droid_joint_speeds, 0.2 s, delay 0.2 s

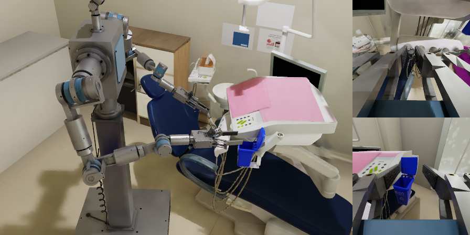R joints 105 -76 -105 -90 9 16 9, 635 -210 1180, 97 22 -10, 22 -97 -1, 58. L joints -80 -55 137 -117 -140 -43 109, 511 267 1015, 86 -21 -47, -20 -98 7, 19. Torso joints 248. Base. Camera 406 -1508 2172, -3 82 -56, 100 4 0

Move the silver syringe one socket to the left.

[0.00, 0.00, 0.00, 0.00, 0.00, 0.00, 0.00, 0.36, -0.33, -0.06, 0.05, 0.28, -0.24, 0.10, 0.05, 1.00, 0.000, 0.000, 0.000, 0.00]
